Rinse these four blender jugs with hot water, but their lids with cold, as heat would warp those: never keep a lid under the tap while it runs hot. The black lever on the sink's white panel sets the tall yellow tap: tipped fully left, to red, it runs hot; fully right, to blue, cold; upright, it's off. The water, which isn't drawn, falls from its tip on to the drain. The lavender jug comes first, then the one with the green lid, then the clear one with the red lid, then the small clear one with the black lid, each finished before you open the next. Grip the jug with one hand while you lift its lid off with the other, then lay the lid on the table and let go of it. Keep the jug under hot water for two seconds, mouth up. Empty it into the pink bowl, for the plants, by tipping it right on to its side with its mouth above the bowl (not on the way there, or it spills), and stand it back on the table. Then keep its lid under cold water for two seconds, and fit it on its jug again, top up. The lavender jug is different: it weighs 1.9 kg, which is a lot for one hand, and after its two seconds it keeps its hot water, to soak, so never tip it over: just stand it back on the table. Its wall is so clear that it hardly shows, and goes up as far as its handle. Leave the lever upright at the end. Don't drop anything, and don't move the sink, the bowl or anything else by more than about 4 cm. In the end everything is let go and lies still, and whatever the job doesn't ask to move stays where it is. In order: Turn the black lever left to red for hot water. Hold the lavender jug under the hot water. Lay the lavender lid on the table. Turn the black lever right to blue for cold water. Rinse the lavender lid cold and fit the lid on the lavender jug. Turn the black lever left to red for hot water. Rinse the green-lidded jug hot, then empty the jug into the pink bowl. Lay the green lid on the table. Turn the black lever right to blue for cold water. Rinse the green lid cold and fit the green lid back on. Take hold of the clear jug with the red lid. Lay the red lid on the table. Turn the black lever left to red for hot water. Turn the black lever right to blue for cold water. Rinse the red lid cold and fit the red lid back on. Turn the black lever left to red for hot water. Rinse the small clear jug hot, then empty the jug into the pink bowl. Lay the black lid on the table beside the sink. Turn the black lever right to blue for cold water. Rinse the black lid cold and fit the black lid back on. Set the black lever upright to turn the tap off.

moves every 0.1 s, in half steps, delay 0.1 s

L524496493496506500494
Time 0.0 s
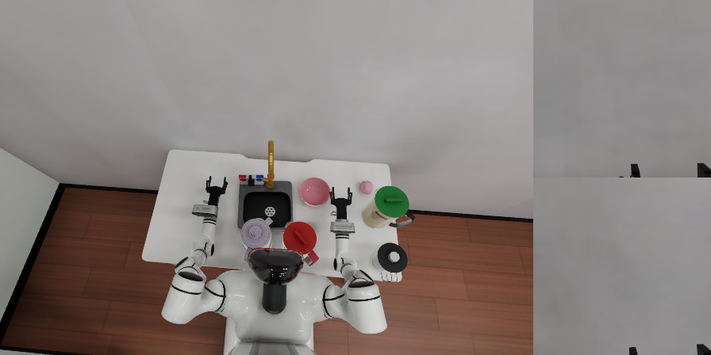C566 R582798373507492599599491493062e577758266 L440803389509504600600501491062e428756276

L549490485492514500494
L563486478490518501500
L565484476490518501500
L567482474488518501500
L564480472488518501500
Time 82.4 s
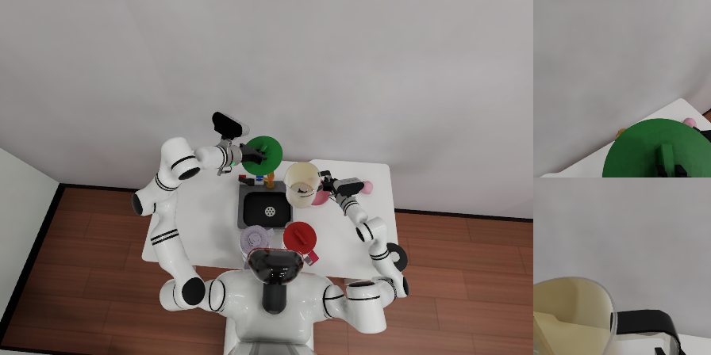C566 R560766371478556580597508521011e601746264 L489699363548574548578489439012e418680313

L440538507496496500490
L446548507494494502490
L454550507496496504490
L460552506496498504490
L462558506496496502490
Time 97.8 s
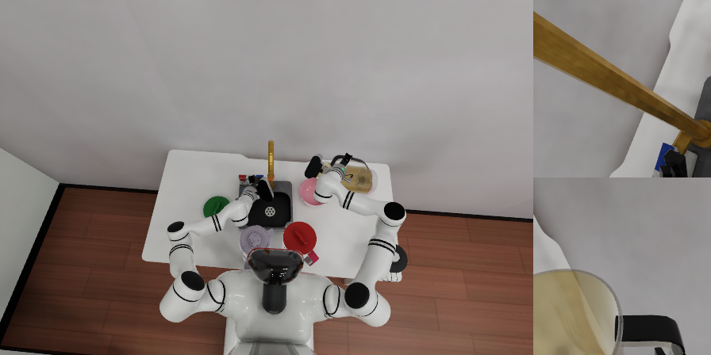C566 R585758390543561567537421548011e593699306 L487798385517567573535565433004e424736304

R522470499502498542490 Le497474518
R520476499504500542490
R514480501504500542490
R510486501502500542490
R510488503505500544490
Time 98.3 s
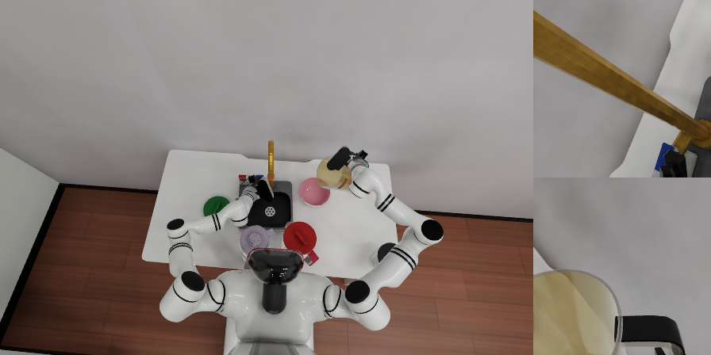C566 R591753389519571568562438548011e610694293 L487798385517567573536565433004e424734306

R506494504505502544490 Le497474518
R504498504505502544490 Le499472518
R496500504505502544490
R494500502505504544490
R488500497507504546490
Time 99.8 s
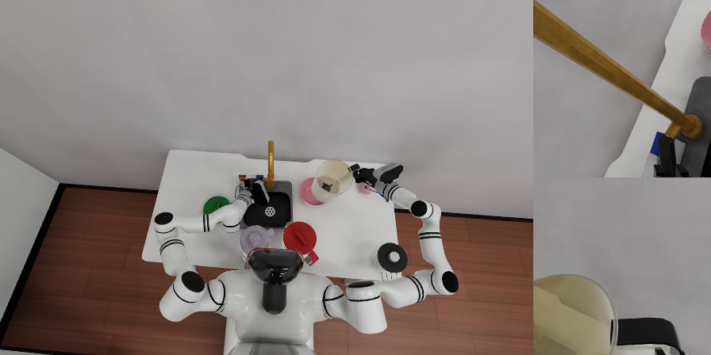C566 R587762375458558570587505549011e621716264 L480789374518569570540559430033e413723307

R499520446502488508490 L436516476483484487507
R499524446500488508490 L437522478485480485500
R499526448500488506490 L435526478485480485500
R499528450500488506490 L436528476485480485500
R499532454500488508490 L436528476485478487500
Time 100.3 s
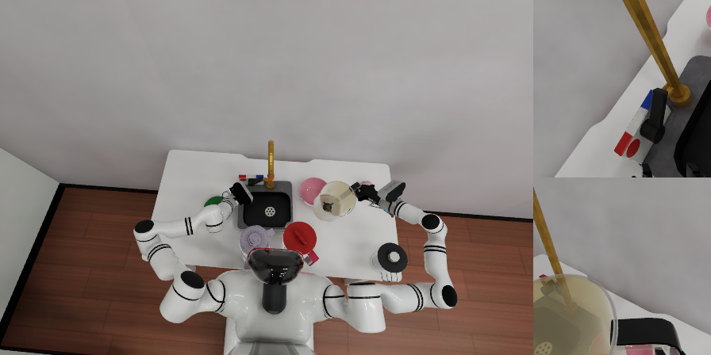C566 R588772358446558561578505563011e620722256 L466796366519577561559541430039e401720298

R499544476501496510490 L438528476485478487500
R498554498499504510490 L438528476485478487500
R496560506498504508490 L434530476487478487500
R496562508498504508490 L436530474487478487500
R494558506497504510490 L436530472485476489500
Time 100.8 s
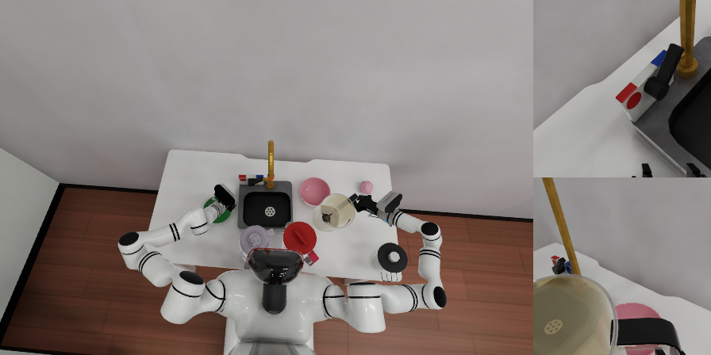C566 R588786355444557560577508564011e616729257 L454803360520582554573525436039e393719289

R494556506496504508490 L436530474487476489500
R494540506500504506490 L436530474487476489500
R496528506500502506490 L436530470487476489500
R500518502 L438528470489476489500
R500512498 L438530468489476489500
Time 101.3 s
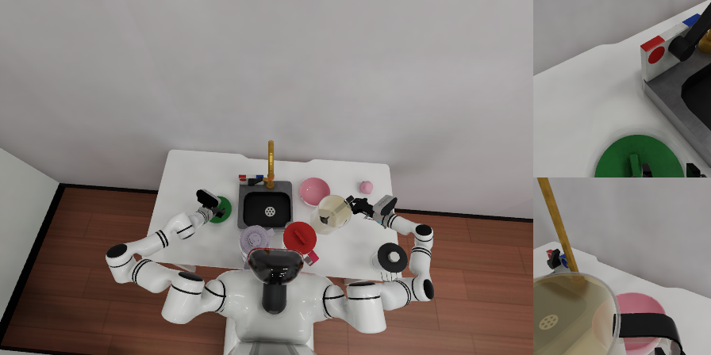C566 R587795357442555560576511563011e613734261 L441810352520585549586509449039e388717280

R498506496498502500519 L440528469489476489500
R498506496498502500519 L442526471489476491500
R513492485500502502516 L461516482494486496500
R527474478 L480506493496494500500
R540464468 L492500500
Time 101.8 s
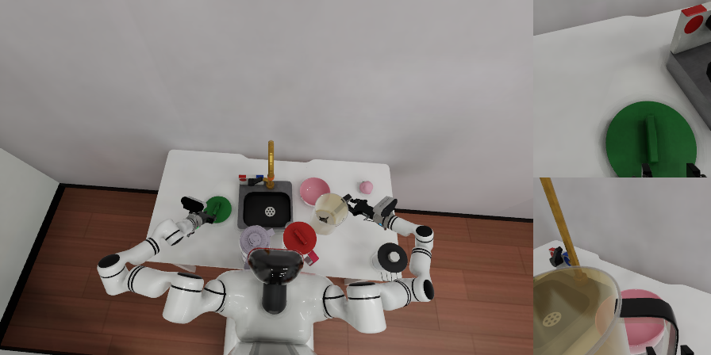C566 R589794353442556559576512563028e614733260 L433815347520586546592499461039e385715273

R538460464 L492500500
R540458462 L492502498
R538460464 L492502498
R525472481 L494500498
R519478483 L496500500
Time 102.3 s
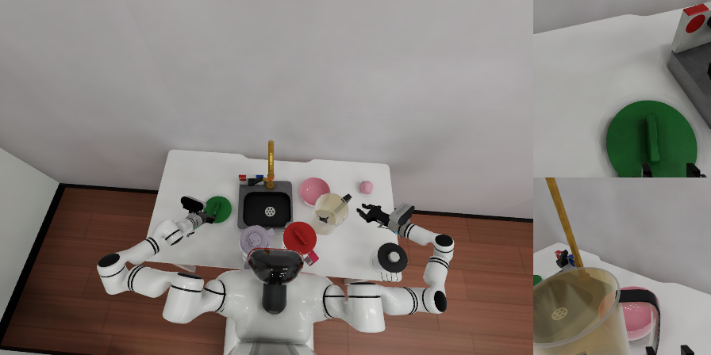C566 R598786345442556560577512563028e617728253 L432815347519587546592500462039e385715274

R521476481
R523476481
R517480487
R515484489
R514486491
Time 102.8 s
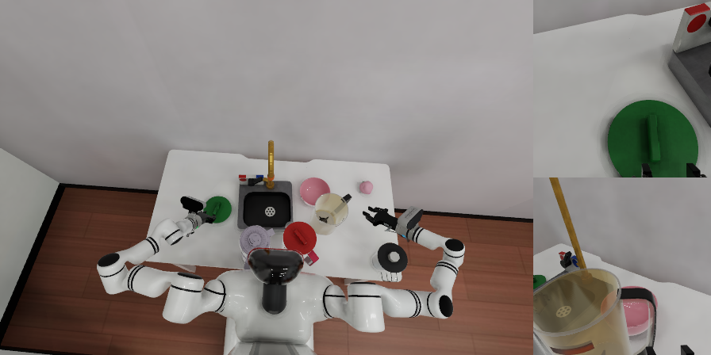C566 R602782340442556559576512563028e619725250 L432815347519587546592500462039e385715274

R512488491
R510490491
R510488493
R512488493
R510490495
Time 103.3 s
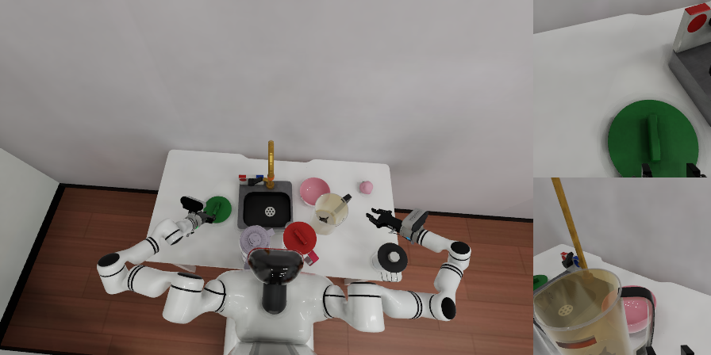C566 R604779338442556559576512563028e619723249 L432815347519587546592500462039e385715274

R506496500
R502496502
R500496502
R500496504
R500496504
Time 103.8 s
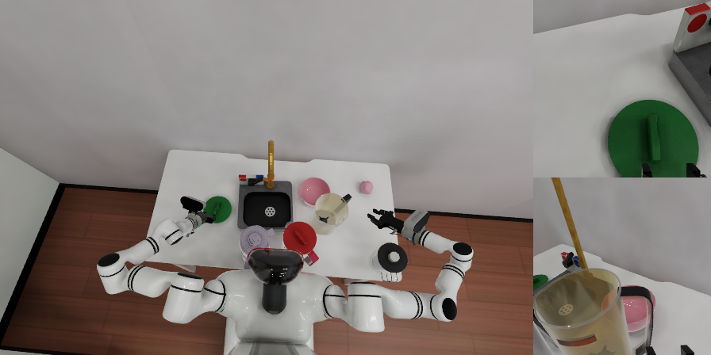C566 R605779337442556559576512563028e620723249 L432815347519587546592500462039e385715274

R500498504
R500498502
hold
hold
L507510516
L512522531
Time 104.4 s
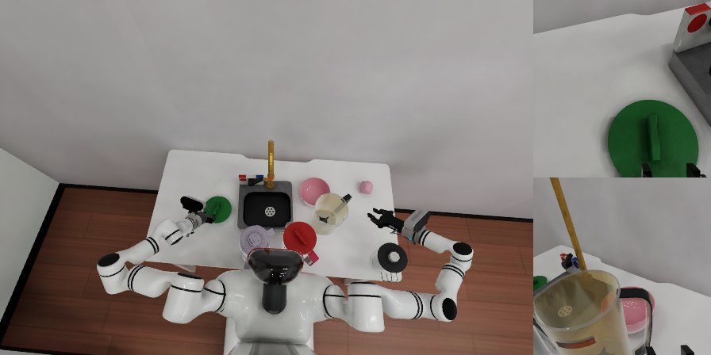C566 R605779337442555560577512563028e620723249 L432817349519587546593500462039e387716276

L521530543
L521532543502502500500
L516520531
L511522519
L509524516
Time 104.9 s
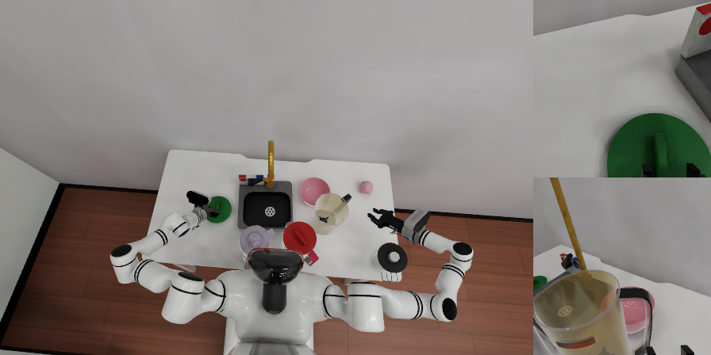C566 R605779337442555560577512563028e620723249 L435823357519587546592501461039e391722282

L511524511
L507516510
L506514508
L506512508
L506512508
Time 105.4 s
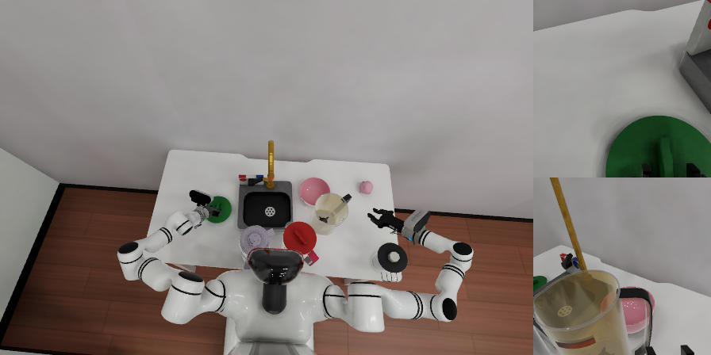C566 R605779337442555560577512563028e620723249 L436827359519587546592501461039e393724284

L506512508
L506512508
L506510506
L504506504500500500460
L502502502500500500460
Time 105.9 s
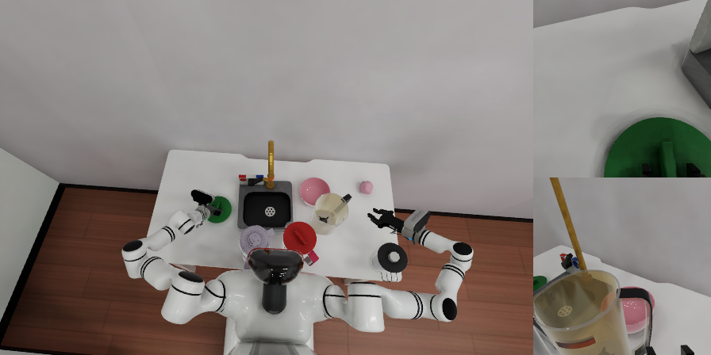C566 R605779337442555560577512563028e620723249 L437830360519587546592501461027e395726286

L502500500500500498473
L502500500500500498489
L500500500500500500489
L500500500500500500489
hold
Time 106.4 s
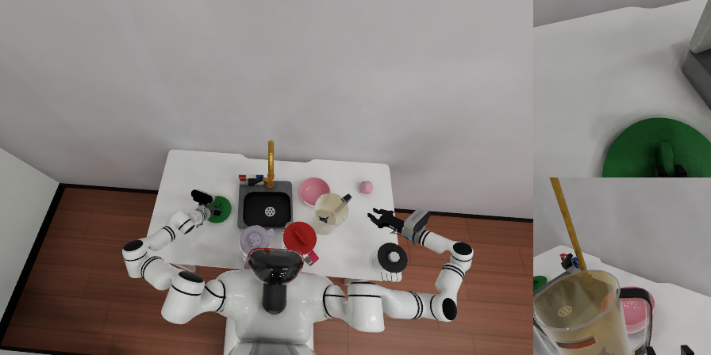C566 R605779337442555560577512563028e620723249 L437830360519587546592500461012e395726286

hold
hold
hold
L500478500
L500454500
L506438504502504500490
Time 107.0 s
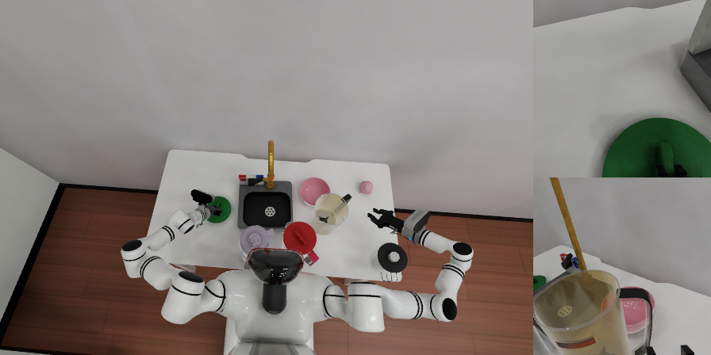C566 R605779337442555560577512563028e620723249 L437826360519587546592500461012e394724286

L514438503502506500490
L536444502502512500490
L552450501500516498490
L564458500500520498490
L564464500500522498490
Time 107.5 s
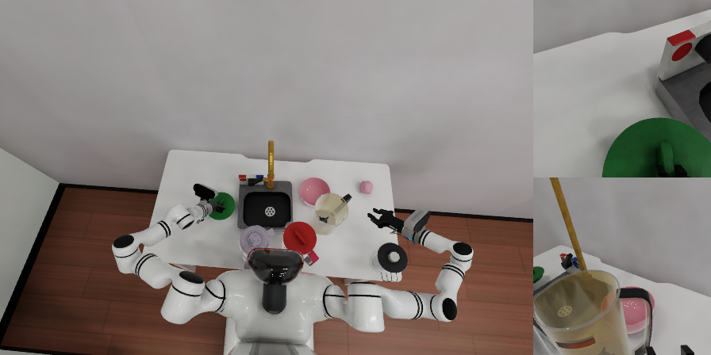C566 R605779337442555560577512563028e620723249 L448812359526586543586500449012e393715290

L568470498500522498490
L568472498502520498490
L570476496502522500490
L572480494500522500490
L574480494500522498490
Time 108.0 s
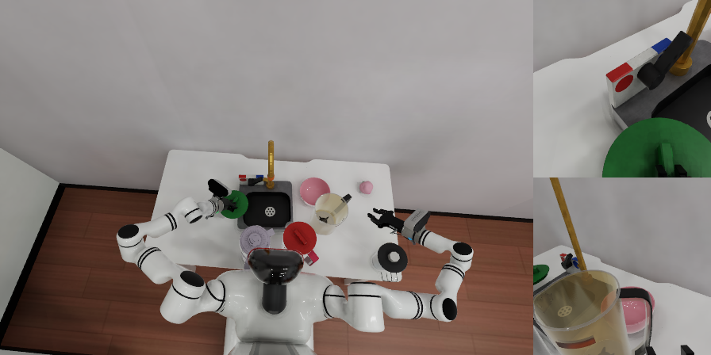C566 R605779337442555560577512563028e620723249 L463807359533586539576499436012e396712297

L574480494500522498490
L572480494500522498490
L572480494502522498490
L570482492502522500490
L570482492502522500490
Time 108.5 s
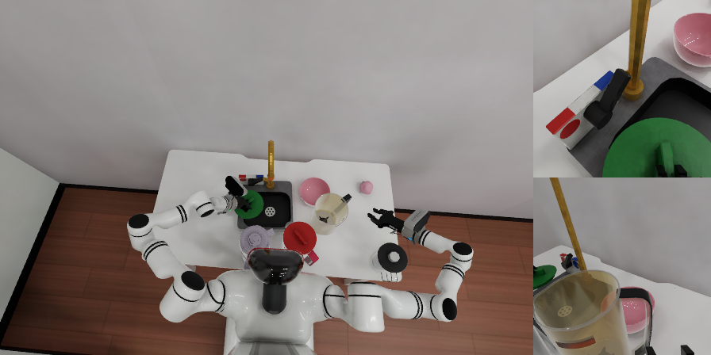C566 R605779337442555560577512563028e620723249 L481802356541586532562499422012e403711304

L544488495500512500490
L536490496500510500490
L536490496502512500490
L544486495502512498490
L530492496500508498490
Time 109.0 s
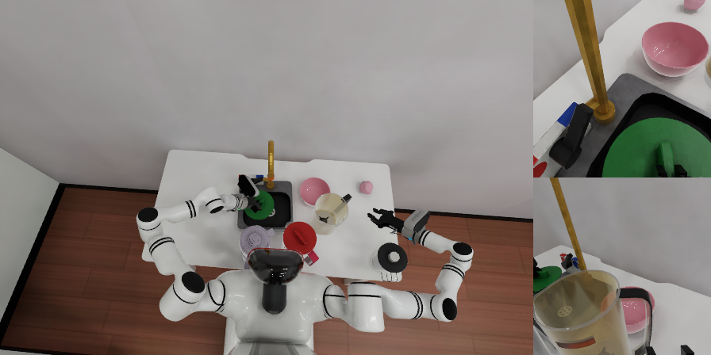C566 R605779337442555560577512563028e620723249 L491800355545585527552500415012e408711309

L524492499500506500490
L520494499502506500490
L522492499502506498490
L518494499500506498490
L518492499
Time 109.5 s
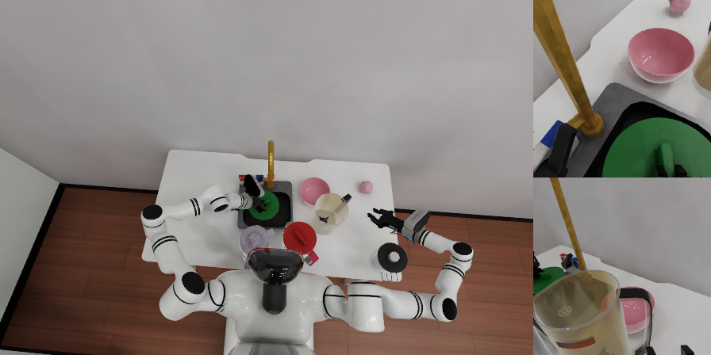C566 R605779337442555560577512563028e620723249 L496799354547585525547500412012e412711311

L518492501502504500490
L518494499
L514496499
L506498500
hold
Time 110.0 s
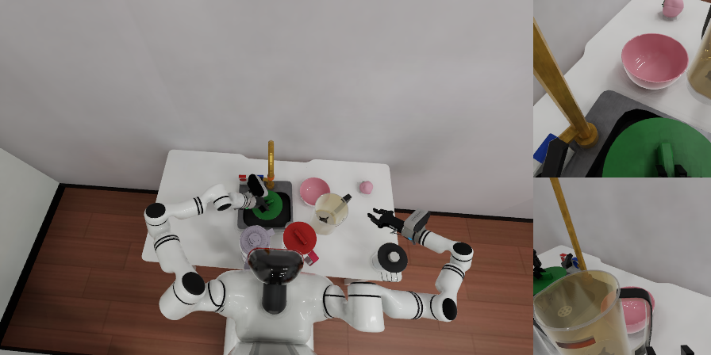C566 R605779337442555560577512563028e620723249 L499798354547585525546501411012e413711312

hold
hold
hold
hold
hold
hold
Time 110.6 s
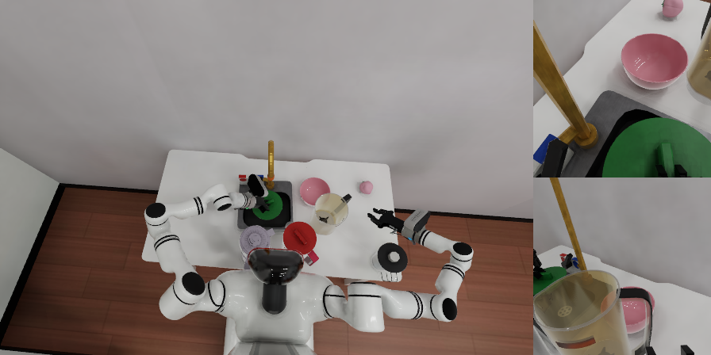C566 R605779337442555560577512563028e620723249 L499798354547585525546501411012e413711312

hold
hold
hold
hold
hold
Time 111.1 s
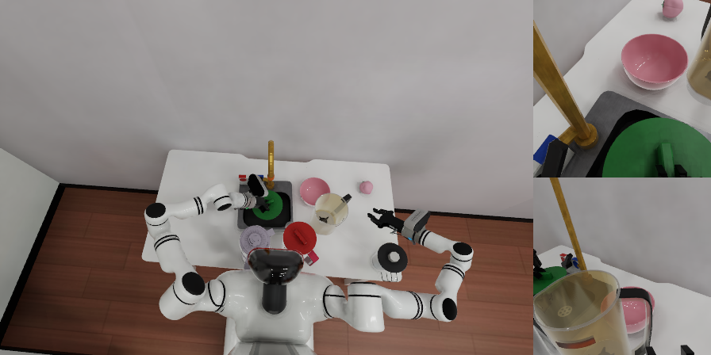C566 R605779337442555560577512563028e620723249 L499798354547585525546501411012e413711312

hold
hold
hold
hold
hold
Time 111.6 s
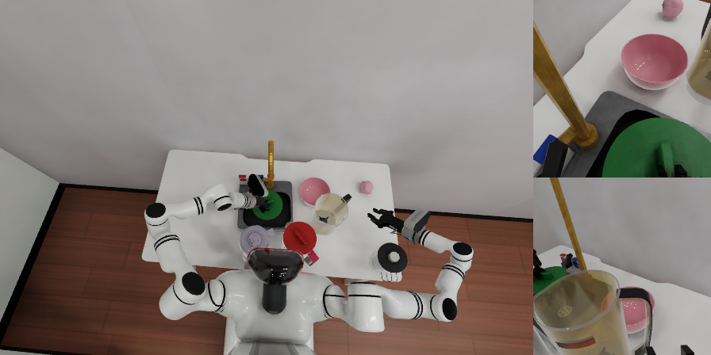C566 R605779337442555560577512563028e620723249 L499798354547585525546501411012e413711312

hold
hold
hold
hold
hold
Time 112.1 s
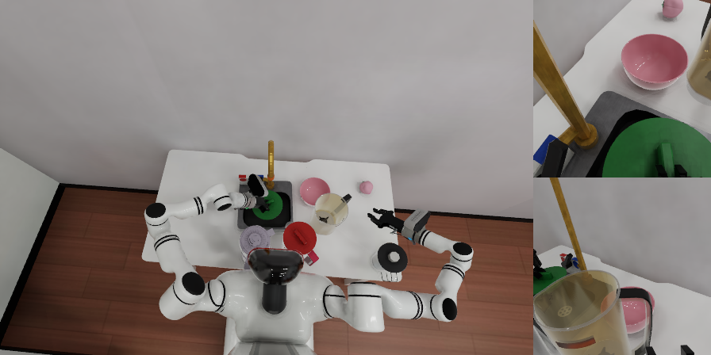C566 R605779337442555560577512563028e620723249 L499798354547585525546501411012e414711313

hold
L522504497500502506490
L544510495501504510490
L562504492503506512490
L560502493503504516490
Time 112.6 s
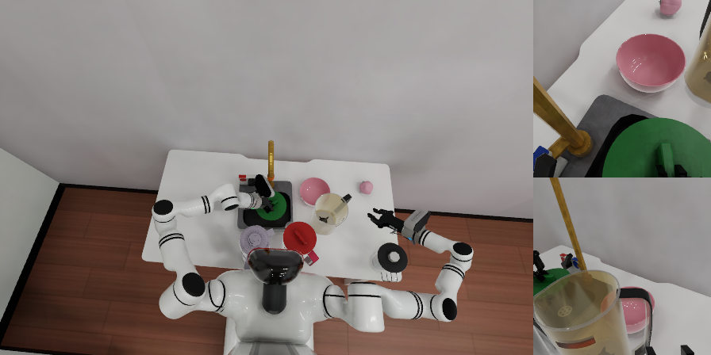C566 R605779337442555560577512563028e620723249 L508799353541588525545504411012e424710316

L564486492505504516490
L562476494505504514490
L552460499506502508490
L544450499504498504490
L538444500504498502490
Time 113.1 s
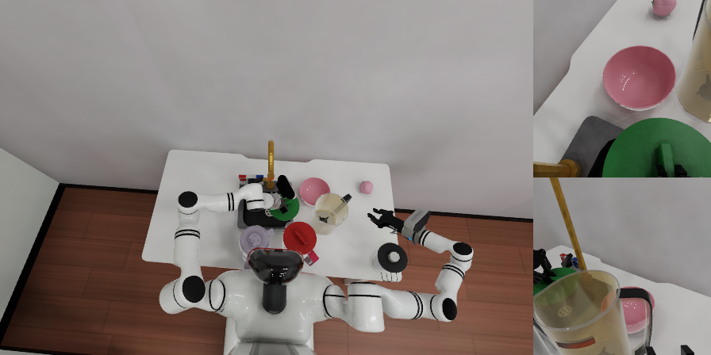C566 R605779337442555560577512563028e620723249 L520791352534590527544511411012e439706321

L538442500504498500490
L532442500502496498490
L532440498500496496490
L532440498498496494490
L534442494496496492490
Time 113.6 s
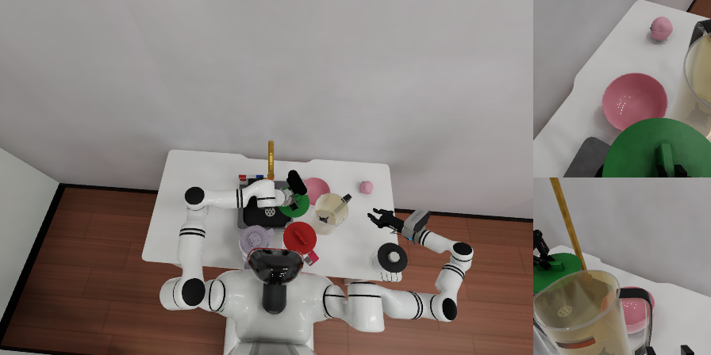C566 R605779337442555560577512563028e620723249 L529777351536589529546510412012e446699322

L535446488491498490490
L537448482491498490490
L541456478489498489490
L547464473487500489490
L548474467485502489490
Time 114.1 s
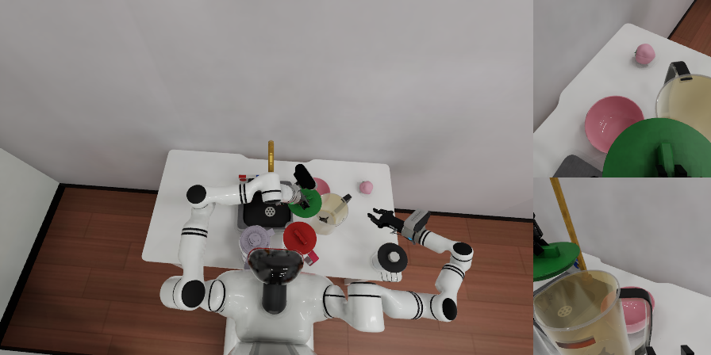C566 R605779337442555560577512563028e620723249 L539765346544587521548497412012e450695322

L552480463483502489490
L531490476490500493490
L527496480492500494490
L531498478490502495490
L533496474490502493490
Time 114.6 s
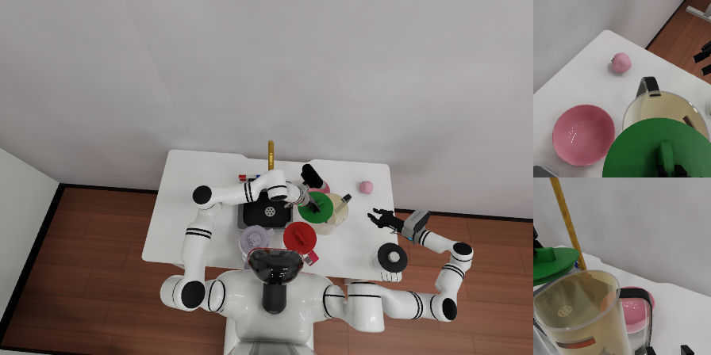C566 R605779338442555560577512563028e620723249 L549762338550586511546485412012e454696321

L521498485494500494490
L517500487494500496490
L515500489494500496490
L515498489494500496490
L514498491
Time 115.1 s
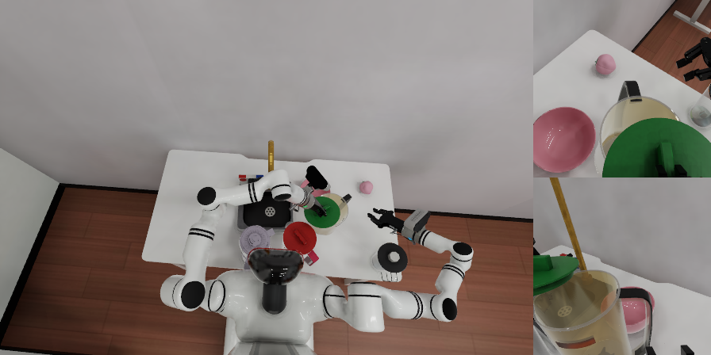C566 R605779338442555560577512563028e620723249 L553762335553585506545478413012e457698321

L514498491496502496490
L514498491
L514500493496500496490
L510500493
L504498498
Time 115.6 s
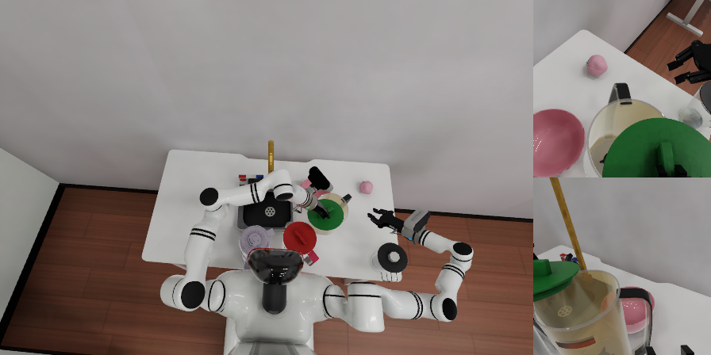C566 R605779338442555560577512563028e620723249 L556762333554584503543475413012e459699321

hold
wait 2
L513504513
L525508525
L536510532
L542510534
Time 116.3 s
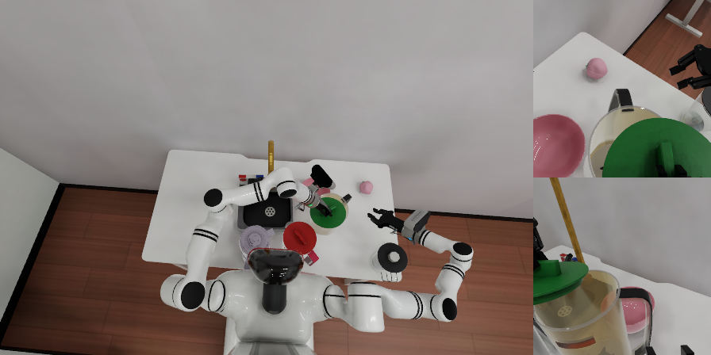C566 R605779338442555560577512563028e620723249 L560763337555584503543475413012e463699319

L538512532
L534512528
L519516517
L506520504
L500522500
